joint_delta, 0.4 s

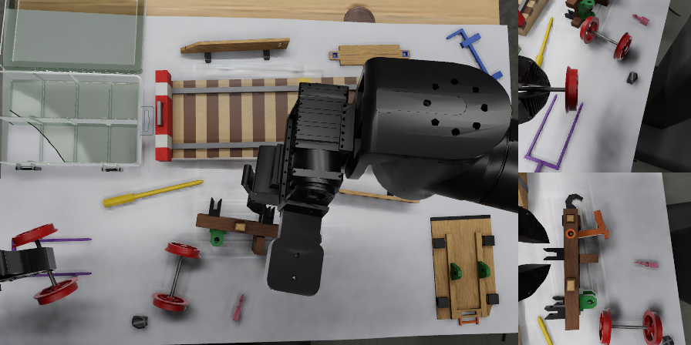R joints -81 -43 98 -115 5 -9 81, 291 -79 93, -23 3 -97, 16 99 0, 22. L joints -29 95 -49 -136 -21 -30 -48, 224 211 110, -1 -40 -92, -26 89 -38, 5. Camera 295 -1 699, 7 -10 -99, -1 -100 9

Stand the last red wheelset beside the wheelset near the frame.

R500500500500500500500501 L482410519527449350478495
